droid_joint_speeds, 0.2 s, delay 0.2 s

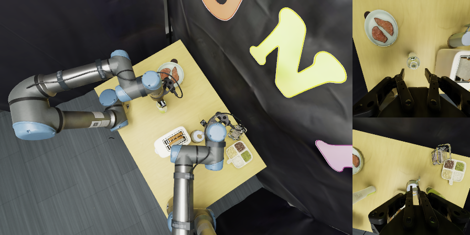R joints -33 -93 -103 -67 84 40, 426 -66 250, 16 5 -99, 26 -97 -1, 14. L joints -102 -63 -122 -85 90 -12, 262 231 257, 0 0 -100, 0 -100 0, 61. Camera 224 -31 1158, 8 13 -99, 86 -51 0

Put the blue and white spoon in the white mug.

[0.02, -0.16, -0.34, 0.50, 0.00, 0.02, 1.00, 0.00, 0.00, 0.00, 0.00, 0.00, 0.00, 0.32]
